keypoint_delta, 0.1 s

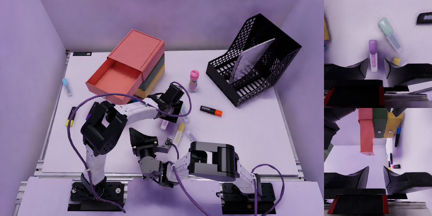R -125 836 376, -20 0 98, -1 100 0, 46. L 19 937 504, 20 85 48, 93 -1 -37, 50. Camera 972, -1 86 50, 100 1 0

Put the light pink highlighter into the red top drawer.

R500500500500504500500495500 L492512498493503497501502492
